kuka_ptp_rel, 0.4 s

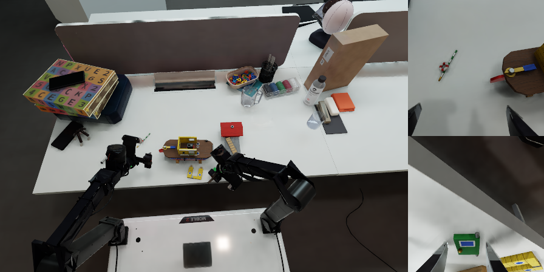R joints 38 89 42 -23 0 176, 243 -113 14, 25 22 -94, -66 75 0, 39. L joints -16 59 36 -16 1 3, 306 214 140, 72 -23 -66, -30 -95 -1, 87. Camera -124 -36 981, 50 -3 -87, -7 -100 -1

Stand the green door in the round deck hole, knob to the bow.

R: PTP_REL {A1 0.00, A2 -0.15, A3 0.22, A4 -0.24, A5 -0.19, A6 0.31}
R: GRIP(11.6)
L: GRIP(87.4)
